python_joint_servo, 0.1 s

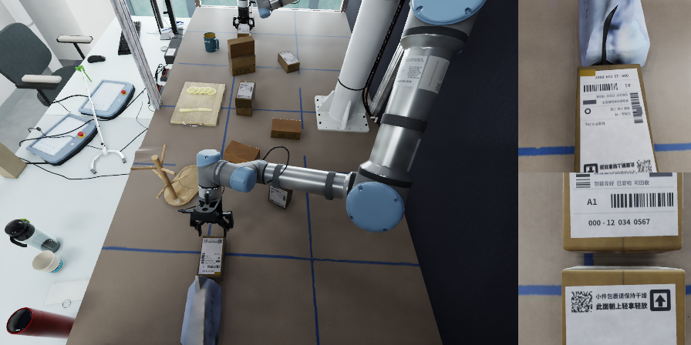R joints 74 -81 67 -61 131 113, 565 -757 35, 0 0 -100, -100 1 0, 85. L joints -65 -102 -81 -96 -105 -117, 576 757 79, 0 48 -88, 100 -1 0, 87. Camera 408 1111 1003, 1 -57 -82, -100 -3 1
right.servo_j([1.283, -1.408, 1.163, -1.066, 2.292, 1.975])
right.gripper.move(0.085)
left.servo_j([-1.127, -1.774, -1.412, -1.670, -1.827, -2.034])
left.gripper.move(0.087)

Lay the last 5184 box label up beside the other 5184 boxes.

right.servo_j([1.283, -1.408, 1.162, -1.066, 2.292, 1.972])
right.gripper.move(0.088)
left.gripper.move(0.088)
